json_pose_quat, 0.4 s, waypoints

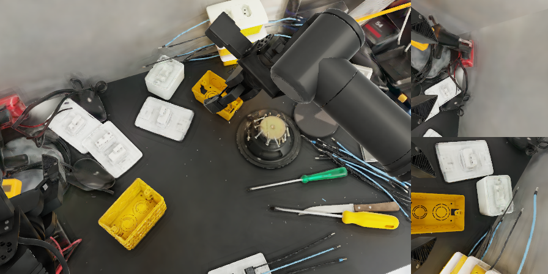R 592 -93 74, 40 29 -87, 57 -82 -1, 85. L 466 295 237, 81 9 -57, 11 -99 0, 77. Camera 164 91 865, 38 -13 -92, -33 -94 0
{"right": {"position": [0.592, -0.093, 0.074], "rotation": [0.080, -0.922, -0.290, -0.243], "gripper": 0.085}, "left": {"position": [0.466, 0.295, 0.237], "rotation": [0.026, -0.885, -0.049, -0.462], "gripper": 0.077}}

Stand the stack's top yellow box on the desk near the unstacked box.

{"right": {"position": [0.535, -0.022, 0.116], "rotation": [0.134, -0.833, -0.489, -0.222], "gripper": 0.086}, "left": {"rotation": [0.027, -0.885, -0.048, -0.462], "gripper": 0.076}}
